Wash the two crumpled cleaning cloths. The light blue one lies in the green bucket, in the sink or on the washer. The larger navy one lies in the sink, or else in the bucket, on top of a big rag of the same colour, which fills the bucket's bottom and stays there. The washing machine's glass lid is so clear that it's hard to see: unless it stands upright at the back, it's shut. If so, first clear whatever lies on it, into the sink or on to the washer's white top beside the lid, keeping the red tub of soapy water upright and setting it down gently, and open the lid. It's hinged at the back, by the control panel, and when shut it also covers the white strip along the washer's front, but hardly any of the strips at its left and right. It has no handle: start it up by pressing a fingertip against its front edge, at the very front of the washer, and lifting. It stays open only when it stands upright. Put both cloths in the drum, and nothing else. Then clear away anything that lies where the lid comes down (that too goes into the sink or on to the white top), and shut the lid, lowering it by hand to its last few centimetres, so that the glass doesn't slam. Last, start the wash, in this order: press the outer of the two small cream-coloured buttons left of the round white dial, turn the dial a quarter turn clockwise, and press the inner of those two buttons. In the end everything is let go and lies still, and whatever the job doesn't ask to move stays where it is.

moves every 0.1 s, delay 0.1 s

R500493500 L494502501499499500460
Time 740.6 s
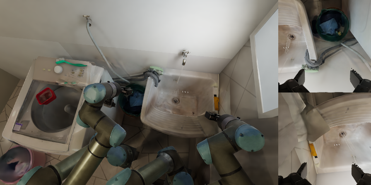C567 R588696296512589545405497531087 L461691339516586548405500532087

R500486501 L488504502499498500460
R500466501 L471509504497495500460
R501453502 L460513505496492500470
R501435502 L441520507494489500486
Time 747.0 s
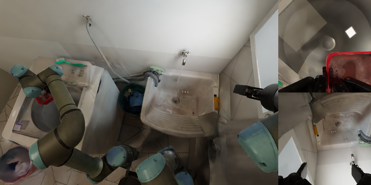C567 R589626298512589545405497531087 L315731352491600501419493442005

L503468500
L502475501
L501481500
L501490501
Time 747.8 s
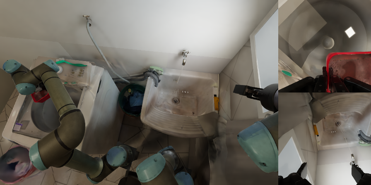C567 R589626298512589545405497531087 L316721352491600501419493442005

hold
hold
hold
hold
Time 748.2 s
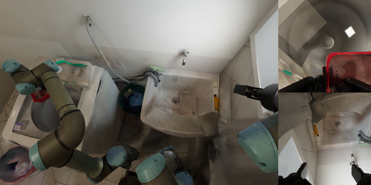C567 R589626298512589545405497531087 L316721352491600501419493442005

L504500500500499500495
L509500500500497500495
L519500500500494500495
L525501500500492499495
L538500500500489499495
L546500500500487498495
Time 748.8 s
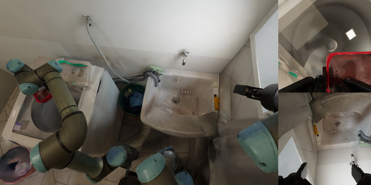C567 R589626298512589545405497531087 L325721352491600501425494434005

L557500500499484498495
L560500500499482498495
L564500501499481498495
L564499500500480498495
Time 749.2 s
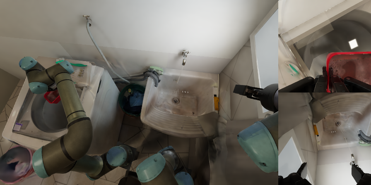C567 R589626298512589545405497531087 L346720353493600498441495420005

L565500500500481498495
L565500500500481498495
L564500500499481498495
L563500500499481498495
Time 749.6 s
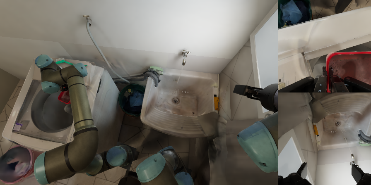C567 R589626298512589545405497531087 L370720353496600497462496408005

L556508500499483498495
L549515499500486498495
L531525499500490499495
L520529499500494499495
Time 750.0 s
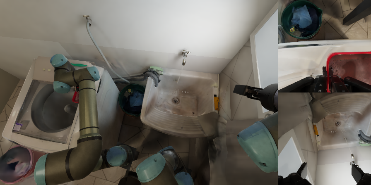C567 R589626298512589545405497531087 L388724353499600496480496402005

L507527499
L504521499
L500514499
L500512499
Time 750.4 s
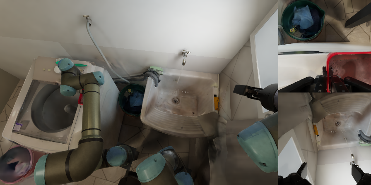C567 R589626298512589545405497531087 L389732353499600496482496402005

L500509499
L500508499
L500505500
L500504500
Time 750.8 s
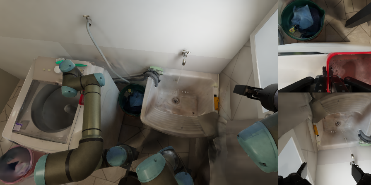C567 R589626298512589545405497531087 L389734353499600496482496402005

L500503500
L500502500
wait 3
L500501499500500500535
L500501499500500500535
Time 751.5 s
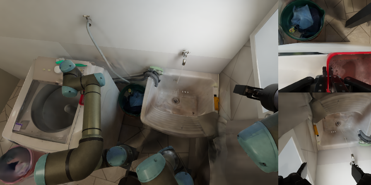C567 R589626298512589545405497531087 L389734353500600496482496402005

L500500500500500500535
L500499500500500500522
L500499500500500500509
hold
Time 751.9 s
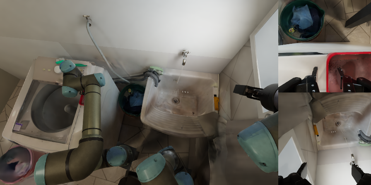C567 R589626298512589545405497531087 L390735353500600496482496402039

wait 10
L500494501500500500493
L500489501500500500493
L500473502500500500494
L500463501
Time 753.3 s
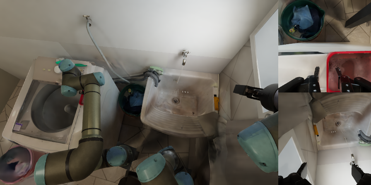C567 R589626298512589545405497531087 L389731353500600496482496402032

L492458505501499500500
L484463507502498500500
L466476513504496499500
L454487516505495499500
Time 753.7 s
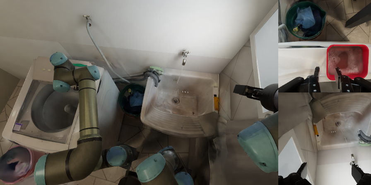C567 R589626298512589545405497531087 L384716355500600498484498401033

L438498521507493499500
L431500524508492499500
L427502526509491498500
L428501525508492498500
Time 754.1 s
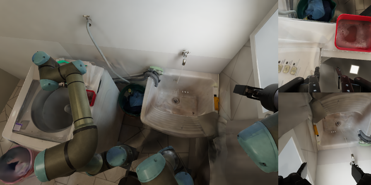C567 R589626298512589545405497531087 L360715363501600508494509401033

L439502521507493499500
L449502518505494499500
L467502512504496499500
L477501508502498499500
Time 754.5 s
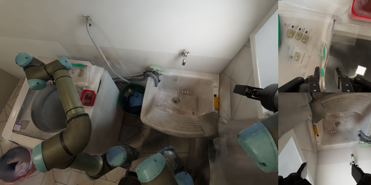C567 R589626298512589545405497531087 L340715370501599516502516401033

L491502503
L496502502
L500502501
L500502501
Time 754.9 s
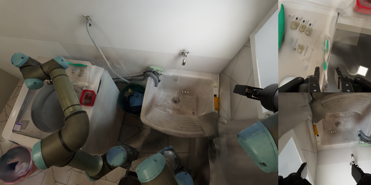C567 R589626298512589545405497531087 L338716370502599517503517401033

L500502501
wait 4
L500507501501500500494
L499513502501499500494
L497528505501499500494
L495537507
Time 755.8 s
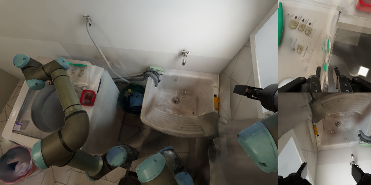C567 R589626298512589545405497531087 L338720372501598518503518402027

L495542508501500500500
L497536506
L498528505
L499524503
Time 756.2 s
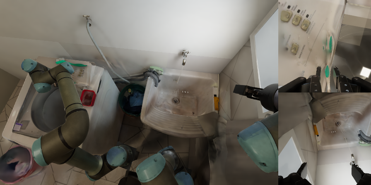C567 R589626298512589545405497531087 L336733374501598519503519402027

L500518503
L501515502
L500510502
L500508501
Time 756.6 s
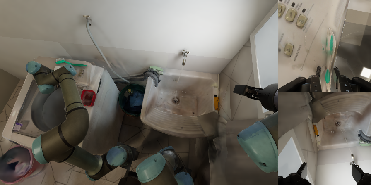C567 R589626298512589545405497531087 L336739375502598519503519402027

L500505501
L500505500
L500503500
L500502499
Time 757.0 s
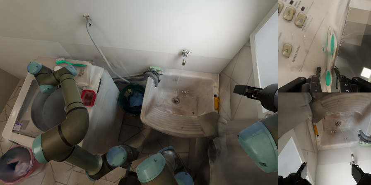C567 R589626298512589545405497531087 L336740376502598519503519402027

hold
hold
hold
L500500500500500500473
L500500500500500500473
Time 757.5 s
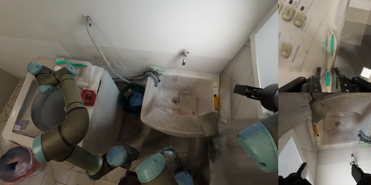C567 R589626298512589545405497531087 L336740376502598519503519402026

L500500499500500500473
L500500499500500500486
L500500499500500500487
L500500500500500500487
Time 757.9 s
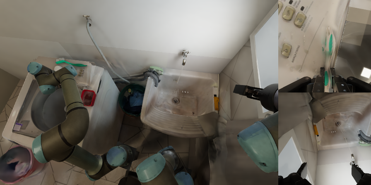C567 R589626298512589545405497531087 L336740376501598519503519402013

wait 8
L500497499
L500493498
L500483496
L499474495
L499468495
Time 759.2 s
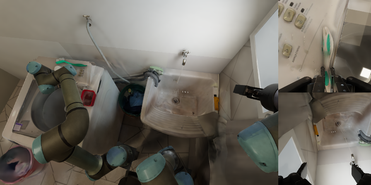C567 R589626298512589545405497531087 L336736374502598519503519402012

L499469495
L499475496
L499482497
L499490498
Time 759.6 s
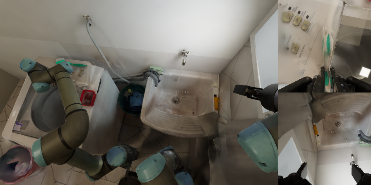C567 R589626298512589545405497531087 L336728373502598519503519402012

L499494499
L499497500
L500497500
L500497500
L500498500
